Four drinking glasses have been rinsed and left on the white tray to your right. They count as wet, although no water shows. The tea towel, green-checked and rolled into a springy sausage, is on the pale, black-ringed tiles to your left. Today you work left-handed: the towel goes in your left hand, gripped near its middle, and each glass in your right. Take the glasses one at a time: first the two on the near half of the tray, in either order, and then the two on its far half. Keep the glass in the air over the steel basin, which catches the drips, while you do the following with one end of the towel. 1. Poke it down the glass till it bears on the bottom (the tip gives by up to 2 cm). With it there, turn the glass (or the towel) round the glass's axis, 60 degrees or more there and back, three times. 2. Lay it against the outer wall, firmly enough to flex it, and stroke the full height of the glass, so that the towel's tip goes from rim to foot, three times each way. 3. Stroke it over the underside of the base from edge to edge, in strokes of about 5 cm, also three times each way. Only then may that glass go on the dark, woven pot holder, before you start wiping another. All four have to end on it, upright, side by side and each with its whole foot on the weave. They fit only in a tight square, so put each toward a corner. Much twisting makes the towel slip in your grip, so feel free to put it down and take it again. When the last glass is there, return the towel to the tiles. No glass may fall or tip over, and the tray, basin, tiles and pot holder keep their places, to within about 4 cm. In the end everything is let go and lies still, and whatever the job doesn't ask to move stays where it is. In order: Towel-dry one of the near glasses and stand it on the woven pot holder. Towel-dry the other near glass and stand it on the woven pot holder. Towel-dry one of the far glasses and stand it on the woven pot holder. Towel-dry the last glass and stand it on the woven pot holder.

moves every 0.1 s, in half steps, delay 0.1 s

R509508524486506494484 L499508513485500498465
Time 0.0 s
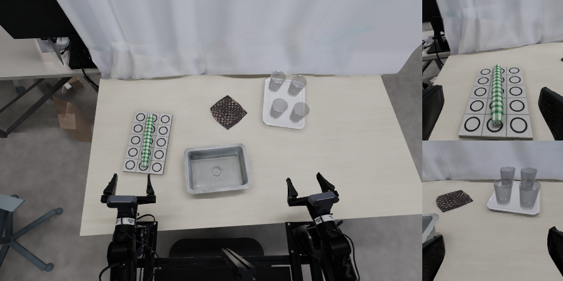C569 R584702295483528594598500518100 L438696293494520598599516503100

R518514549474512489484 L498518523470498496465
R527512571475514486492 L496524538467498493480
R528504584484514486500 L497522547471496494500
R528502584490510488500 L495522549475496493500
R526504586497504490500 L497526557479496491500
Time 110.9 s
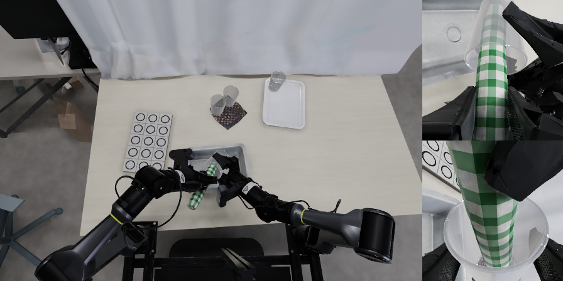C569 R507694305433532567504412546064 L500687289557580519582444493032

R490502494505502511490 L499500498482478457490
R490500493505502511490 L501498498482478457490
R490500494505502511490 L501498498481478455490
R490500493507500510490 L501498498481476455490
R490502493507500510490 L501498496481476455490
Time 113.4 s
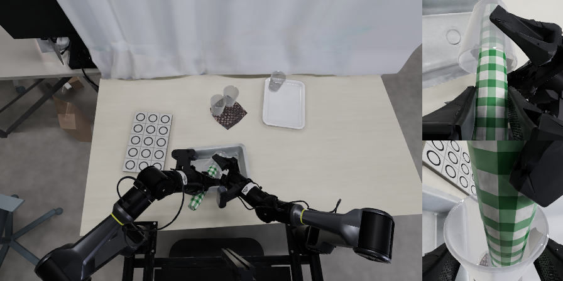C569 R507696304433535566500412547064 L501686289552583521586450485032

R489492499503500510490 L494508500484482471490
R491492498504502513490 L497506497481478462490
R491498496505502511490 L499502496480478458490
R490500494507502510490 L499500496482478457490
R490500494507502510490 L499500498482478457490
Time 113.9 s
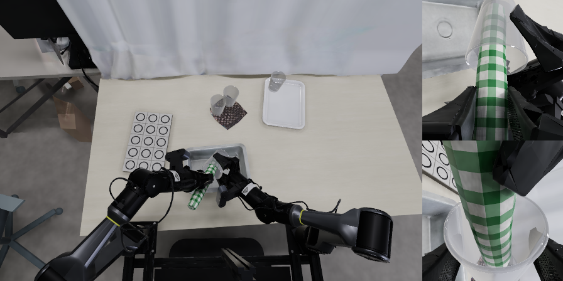C569 R507694305434529569508411545064 L500687289564574519575434502032

R490500494505502511490 L501498498482478457490
R490500493505502511490 L501498496481478455490
R488500493505500511490 L501498496481476455490
R490502493505500511490 L501498496481476455490
R490502493505502511490 L501498496481476455490
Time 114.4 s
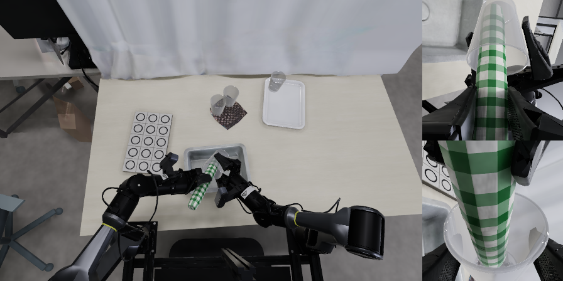C569 R507694306435521573517410541064 L500687288581555522550417523032

R490502493507502510490 L501496496482478457490
R490502493508502512490 L501496496482478457490
R490502494503500510490 L501496496487486470490
R490504494 L501496496495492483490
R490504493 L500496494500498492490
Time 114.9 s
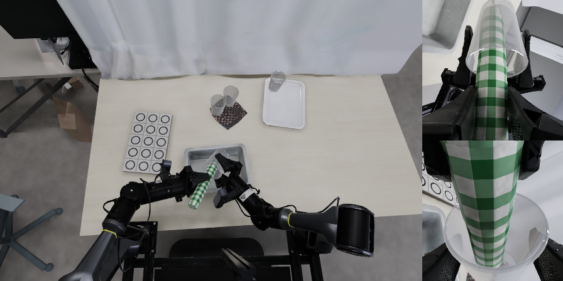C569 R507693306437513576524410536064 L501687289588536530523411539032

R490506493 L500498494
R490506493 L500500494
R490506493 L500500494
R490506493 L500500494
R492504494 L500500494
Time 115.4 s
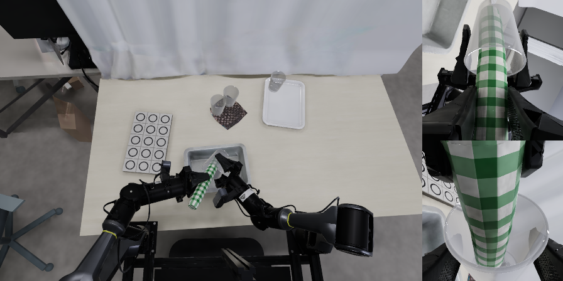C569 R507694306436513576525411537064 L501687289589534531521411539032

R495502495 L501498496
R497498497
hold
hold
hold
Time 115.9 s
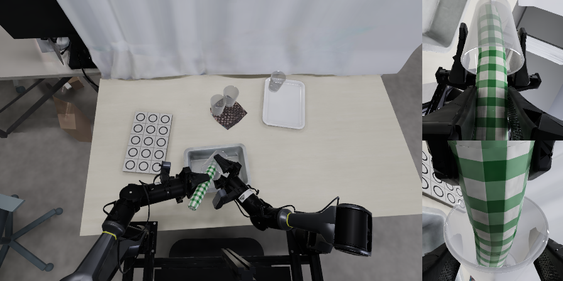C569 R506694305435514575524410537064 L501687288589534530521410539032

hold
R498500501499498496490 L500500500506508515490
R498500501498496492490 L500500500512514528490
R498500501497494488490 L499502502517520539490
R499496502495494489490 L499506502519522545490
R499494504495494489490 L497508505521522546490
R499492504495494489490 L495508505521522546490
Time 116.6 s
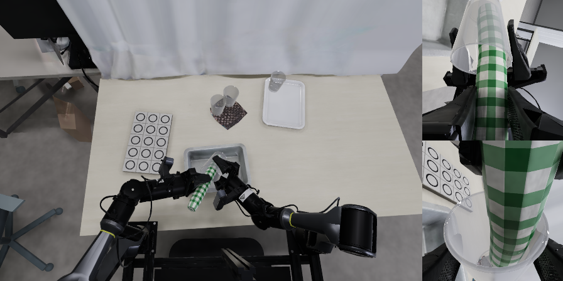C569 R506695304433520572517410541064 L501685288585547525541412526032

R501492504497494488490 L496510507519522546490
R502494506497494488490 L496508507520520548490
R500494506497496488490 L498508507519520546490
R500494506495496489490 L496508507521520546490
R500492506495496491490 L496508509521520546490
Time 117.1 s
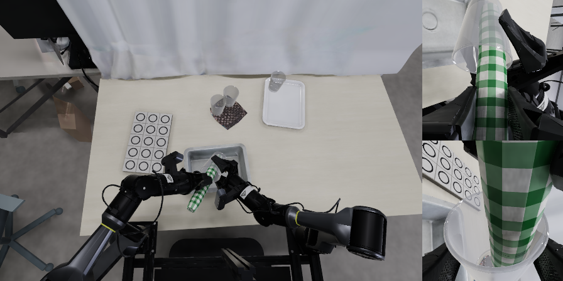C569 R505695304432528568507411544064 L500685287571568520568427506032

R502492506495496491490 L496506509521520546490
R504492507493496491490 L497506511521520546490
R502490508493498491490 L497506511523520545490
R502490508498502499490 L497506511509506518490
R502488508502506506490 L498506513497490490490
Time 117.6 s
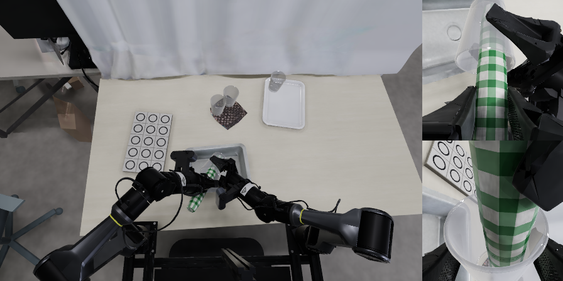C569 R505696303431536563498412547064 L500686287552583519586450486032

R505488509503508512490 L499504513487480470490
R505490509504510515490 L503502510485476461490
R504494507504510515490 L505498509484476459490
R504498505504510513490 L505498509484476457490
R504496505504510513490 L503496510484476457490
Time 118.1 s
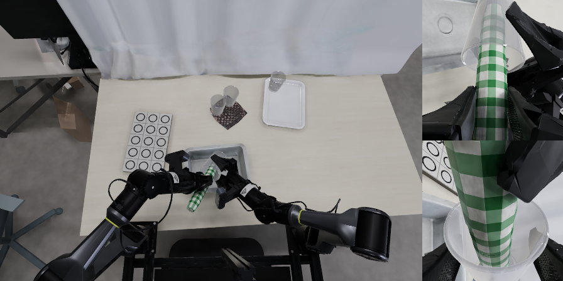C569 R505694304432529567505411545064 L500687287565574517575434502032

R504498505506508513490 L503496510486476456490
R504498505506508513490 L503496510486474458490
R504498505506508513490 L503496510484474459490
R503498503504508513490 L501496510484474459490
R505500503504508513490 L501496510484474457490
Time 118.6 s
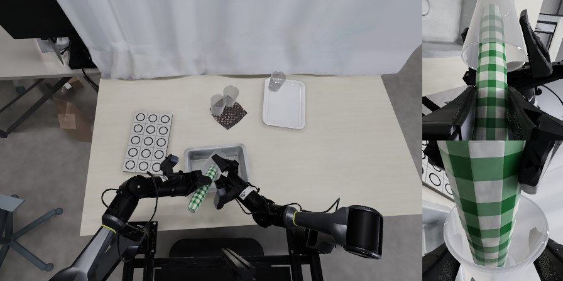C569 R505694304433521571515410541064 L501687287581555520550417523032

R505500503504508513490 L500496508484474457490
R505500503506510513490 L500496508482474457490
R505500503502504506490 L498496509496490487490
R505502505498502499490 L498498507508504514490
R505504505495498491490 L498500507518516534490
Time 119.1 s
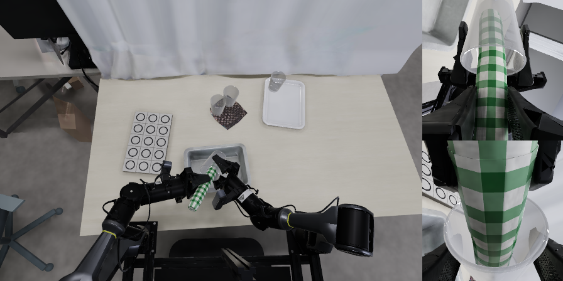C569 R505694304434515573522410538064 L501687288589537527526411537032

R505504503495496489490 L496502507520520542490
R504500505494496487490 L496506507521520546490
R504498505495496489490 L496508507521520546490
R502494506495496489490 L496510507521520546490
R502494506495496489490 L495510512521520546490
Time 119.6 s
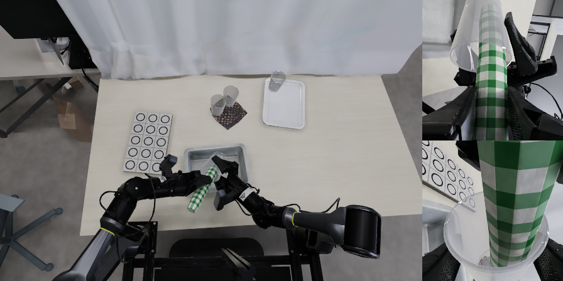C569 R506695303432523570513410542064 L501685287580556521553417518032

R502492506495496489490 L495508512521520546490
R502494508495496491490 L497506511521518546490
R502494508495496491490 L496506509521520546490
R502494508493498491490 L497506511521520546490
R502492508495496489490 L497508511521520546490
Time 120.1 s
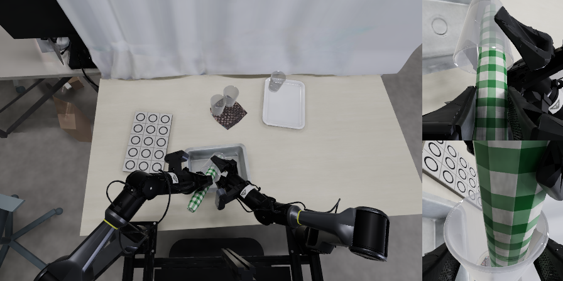C569 R505696303431531566504411546064 L500686287563575518577436497032

R502490508495496491490 L497506511523520545490
R512500528495498495490 L491506507517512531490
R522512550494498502490 L488506503511506516490
R528520563490494509490 L487504499504502501490
R529530565485488513490 L486500496505504495490
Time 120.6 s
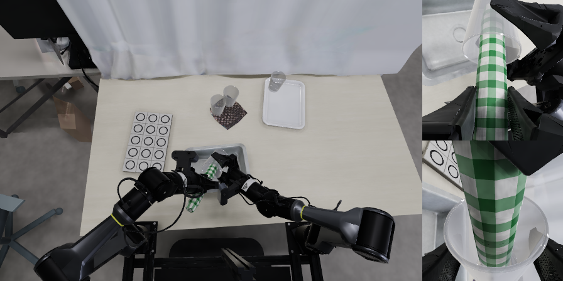C569 R507696308430535562498412548064 L499686287549585520587454483031

R538542554478484510490 L494494487504506491490
R544544546476484511490 L505488482503506489490
R552524514477484513490 L504484457502504487490
R552508485477484515490 L498482440501504487490
R538500479483490513490 L497486451501502489490
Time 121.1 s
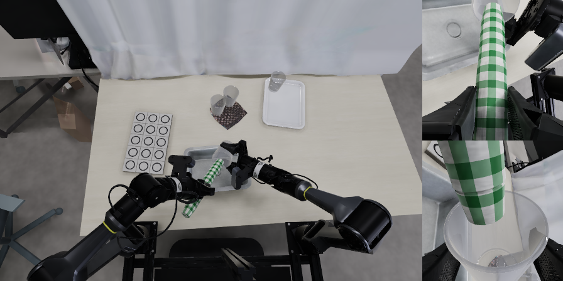C569 R515703317422538550498419558064 L498685282555582518583449479031

R530490475485492513490 L482502468500500492490
R524484476485494515490 L473518477500500492490
R522484481485496515490 L474522480500502494490
R514488492489496512490 L483522499502502493490
R510492499490498509490 L491520511
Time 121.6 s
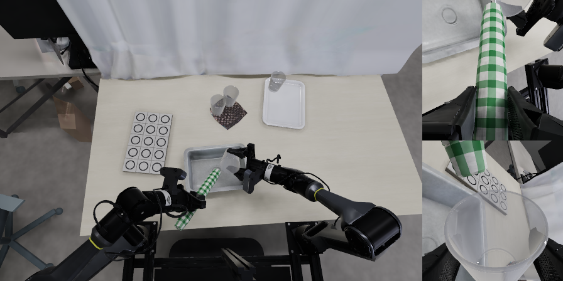C569 R520702311416537539497425566064 L494686275560578517580444478031

R508492506492500509490 L495520518503502495490
R507492509492500509490 L497516519
R505492511494502508490 L499516519
R503494512494502508490 L501514518
R504494513493502506490 L499516519503500497490
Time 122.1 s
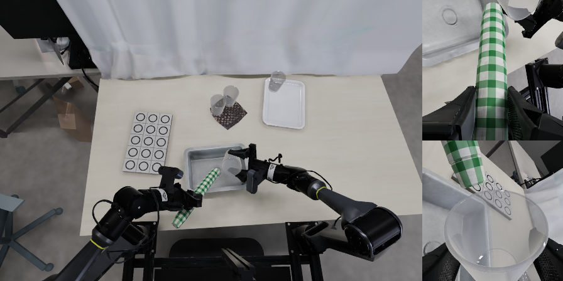C569 R521702309413536534497427569064 L493689276562576516578442476031

R504494515493502506490 L499514519
R504494515495504505490 L501514516
R504494513497506505490 L502510514
R504494513497506505490 L501508512
R504494515497506505490 L501506510
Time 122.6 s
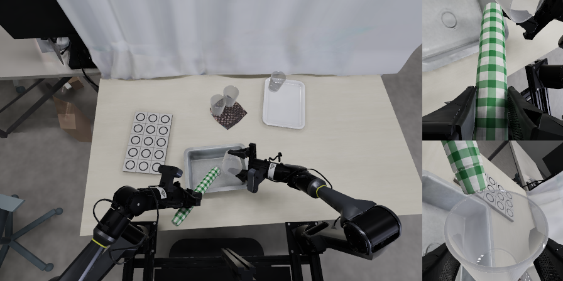C569 R521702309412536532496429570064 L492690277564575517576441475031

R504494513497506505490 L501506510
R501494510499504504490 L501506510
R500496506 L500504508
R501498504 L499502504
hold
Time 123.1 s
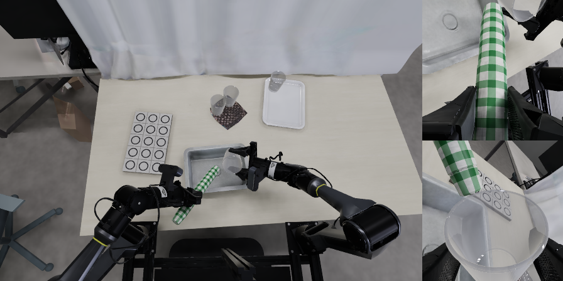C569 R521701311412534533499430571064 L493691279564575518577441475031

hold
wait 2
L525498516
L549496534498502501490
L544492531
L533508543
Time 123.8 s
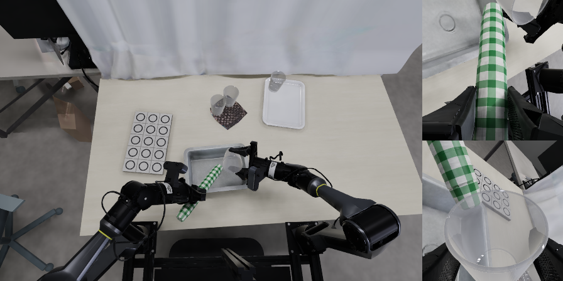C569 R521701311412534533500429571064 L497692281563576516577441477031

L525532551
L527538559
L523534552
L518528543
L505492503
